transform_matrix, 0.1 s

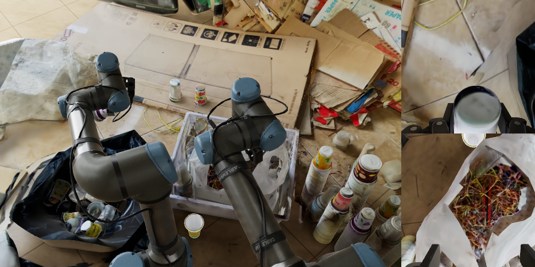R 378 -114 398, 5 -5 -100, 74 67 0, 88. L 602 429 255, 16 16 -97, -95 -25 -19, 50. Camera -342 -108 1419, 60 11 -79, 19 -98 0
right matrix: -0.669 0.742 0.046 0.378 0.740 0.671 -0.052 -0.114 -0.069 -0.001 -0.998 0.398; gripper: 0.088
left matrix: 0.279 -0.947 0.158 0.602 -0.954 -0.255 0.157 0.429 -0.108 -0.195 -0.975 0.255; gripper: 0.050

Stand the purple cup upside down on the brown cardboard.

right gripper: 0.087
left matrix: 0.378 -0.891 0.253 0.676 -0.916 -0.400 -0.040 0.422 0.137 -0.216 -0.967 0.251
